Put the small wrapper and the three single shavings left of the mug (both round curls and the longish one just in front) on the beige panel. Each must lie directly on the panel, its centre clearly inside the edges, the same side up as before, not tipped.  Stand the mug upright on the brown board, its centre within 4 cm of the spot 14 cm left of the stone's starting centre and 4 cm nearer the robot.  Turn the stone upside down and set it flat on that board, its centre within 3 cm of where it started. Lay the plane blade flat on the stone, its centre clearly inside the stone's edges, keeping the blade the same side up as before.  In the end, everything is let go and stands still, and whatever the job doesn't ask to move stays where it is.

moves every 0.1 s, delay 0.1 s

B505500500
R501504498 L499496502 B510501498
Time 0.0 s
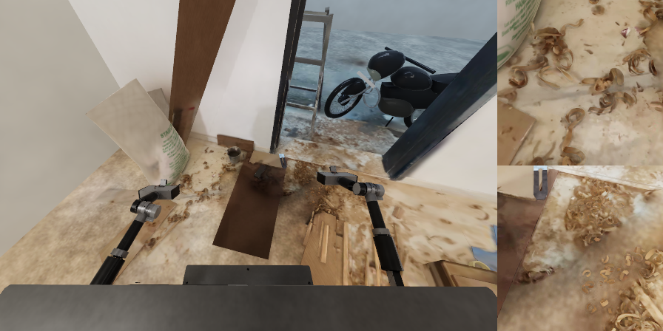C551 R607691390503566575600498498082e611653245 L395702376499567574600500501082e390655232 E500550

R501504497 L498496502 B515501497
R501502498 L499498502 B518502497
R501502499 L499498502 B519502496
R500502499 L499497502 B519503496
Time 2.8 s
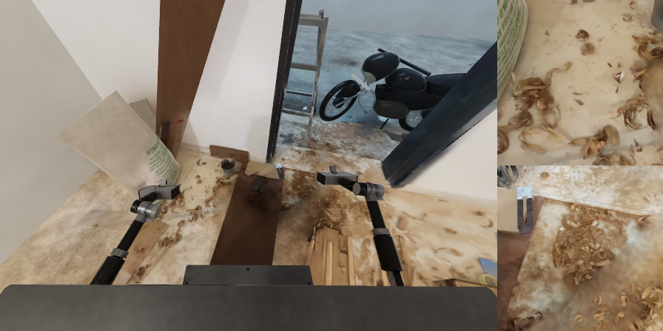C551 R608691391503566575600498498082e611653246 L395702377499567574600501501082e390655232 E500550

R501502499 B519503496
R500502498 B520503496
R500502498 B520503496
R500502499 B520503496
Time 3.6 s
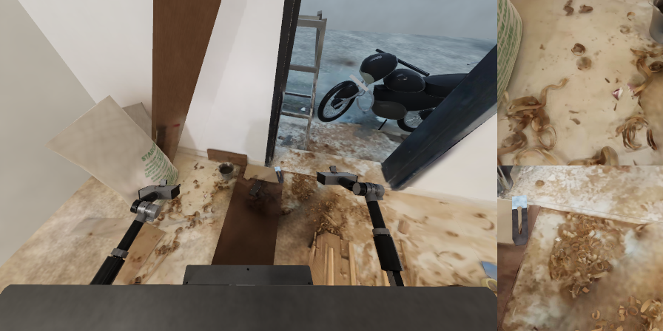C551 R606688391503566575600498498082e610650247 L394698377499567574600500501082e389652232 E500550

B519504496
B519503496
B519503496
B519503496
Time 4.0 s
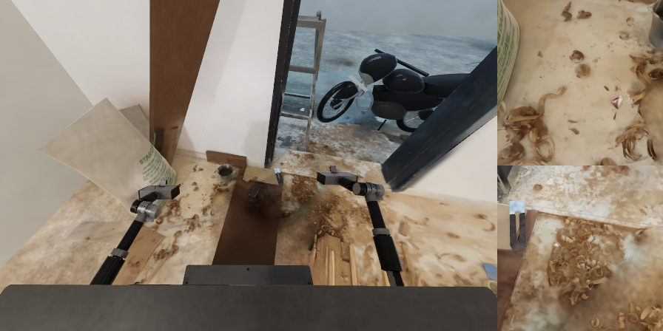C551 R611690393502566575600498499082e616652248 L399701377499567574600500502082e395654232 E500550

B514502497
B510502498
B505502499
hold
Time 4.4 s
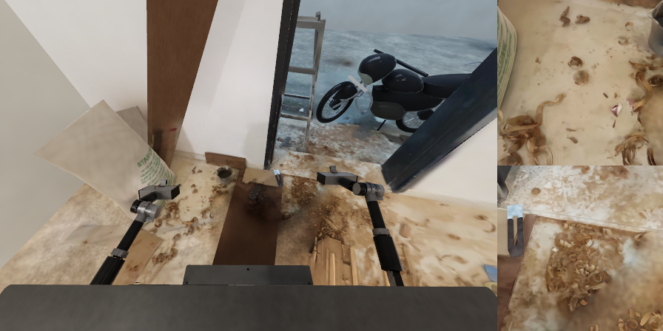C550 R609687394502566575600498498082e614649249 L397697379499567574600500501082e393651234 E500550

hold
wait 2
R500507501e500507501 L500507500e500507500
R500514501e500514501 L500514500e500514500
R500518500e500518500 L500518500e500518500
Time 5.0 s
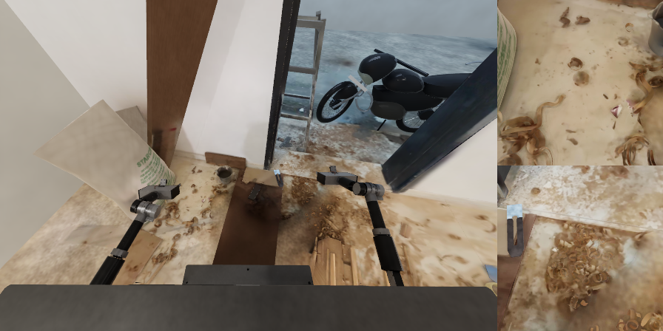C550 R609689394502566575600498498082e614651249 L397699379499567575600500501082e393653234 E500550

R500518499e500518500 L500518500e500518500
R500518500e500518500 L500518500e500518500
R500518500e500518500 L500518500e500518500
R500518500e500518500 L500518500e500518500
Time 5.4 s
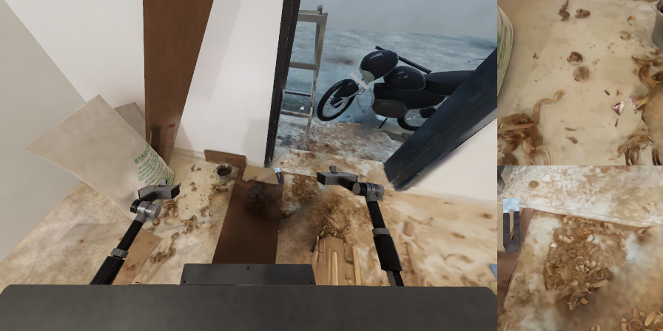C551 R607696386504566575600498496082e608658241 L394705375500567575600500499082e387660230 E500550

R500517500e500518500 L500518500e500518500
R500517500e500518500 L500518500e500518500
R500518500e500518500 L500518500e500518500
R500519500e500518500 L500518500e500517500
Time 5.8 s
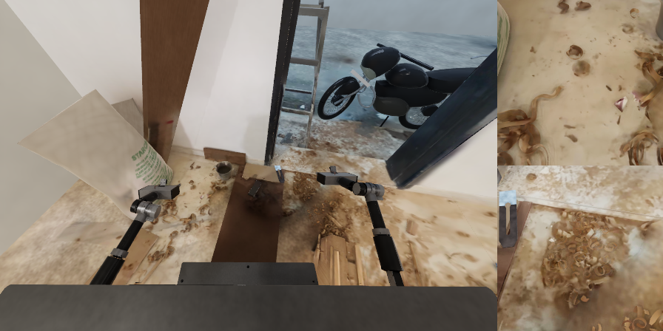C551 R610691396502567575600498498082e614653252 L398701382499567575600500501082e393655237 E500550

R500518500e500517500 L500518500e500517500
R500518500e500518500 L500518500e500518500
R500518500e500518500 L500518500e500518500
R500518500e500518500 L500518500e500518500
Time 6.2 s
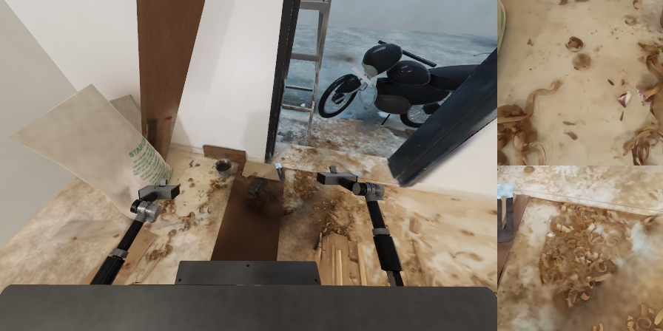C550 R601691391503567575600498497082e604652247 L389701379500567574600500500082e383654234 E500550

R500518500e500518500 L500518500e500518500
R500518500e500518500 L500518500e500518500
R500512500e500512500 L500512500e500512500
R500506500e500506500 L500506500e500506500
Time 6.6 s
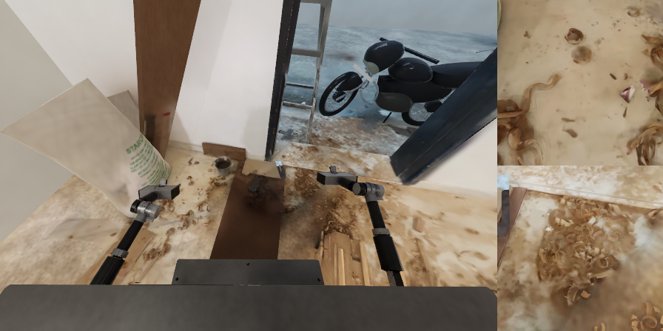C551 R606690393502567575600498499082e611652248 L394700377499567574600500502082e390654232 E500550

R500503500e500504500 L500503500e500504500
R500503500e500504500 L500503500e500505500
R500503500e500505500 L500503500e500506500
R500503500e500504500 L500504500e500505500
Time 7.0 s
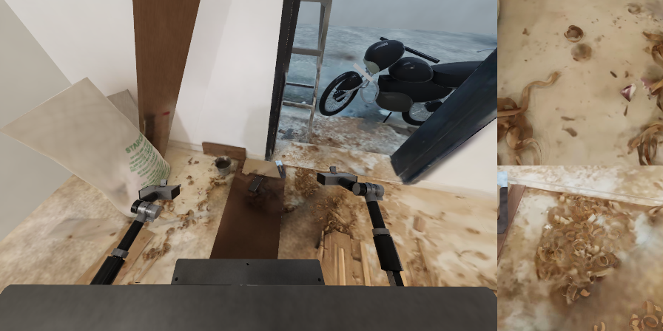C550 R602689393503567574600498497082e605650248 L389699380500567574600500500082e383652234 E500550

R500503500e500504500 L500503500e500504500
R500503500e500505500 L500503500e500505500
R500503500e501506500 L500503500e500506500
R500504500e501504500 L500503500e500504500
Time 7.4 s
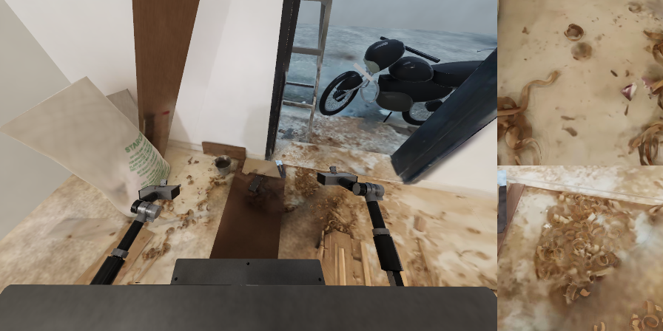C550 R602689393503567574600498497082e605650248 L389699380499567574600500500082e383652234 E500550

R500503499e500503500 L501503500e500503500
R500503500e500504500 L500503500e500504500
R500503500e500505501 L500503499e499505500
R500503500e500506500 L500503500e499506500
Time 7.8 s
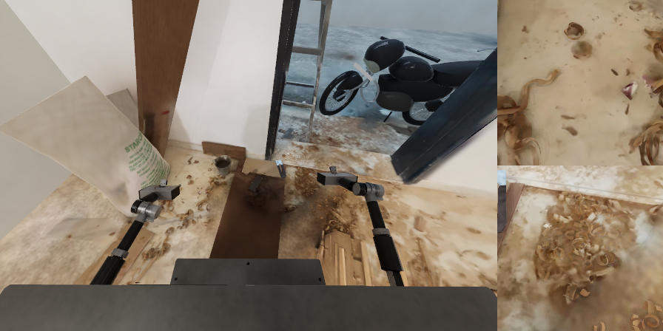C551 R608690393503567574600498498082e612651248 L395700378499567574600501501082e391653233 E500550

R500504500e500505500 L500504500e500505500
R500503500e500504500 L500502500e500504500
R500503500e500505500 L500503500e500505500
R500503500e501506500 L500503500e500506500
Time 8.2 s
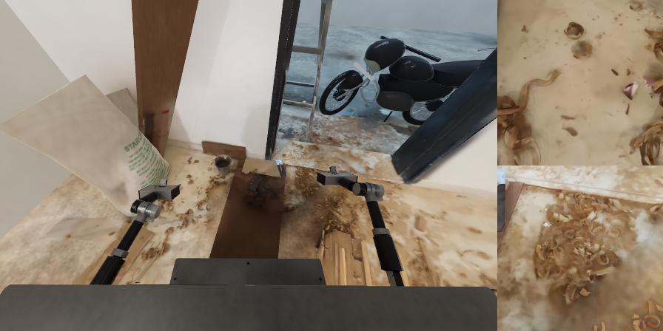C551 R608690393503567574600498498082e612651248 L395700378499567574600500501082e391653233 E500550

R500503500e501503500 L500503500e500503500
Re500501500 Le500501500
Re500501500 Le500501500
Re500501500 Le500501500
Re500501500 Le500501500
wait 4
B506502499
B511502498
B515503497
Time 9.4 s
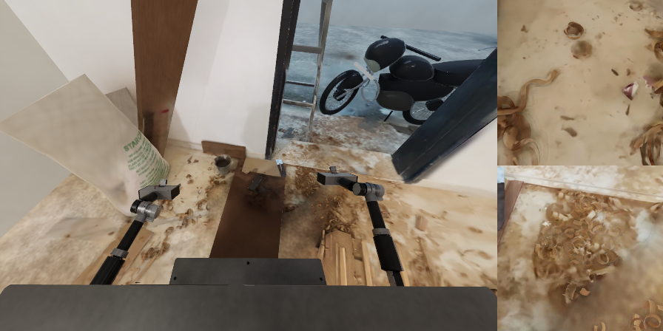C551 R608689393503567574600498498082e612651249 L395699379499567575600500501082e391653234 E500550

B518503496
B519503496
B519503496
B519503496
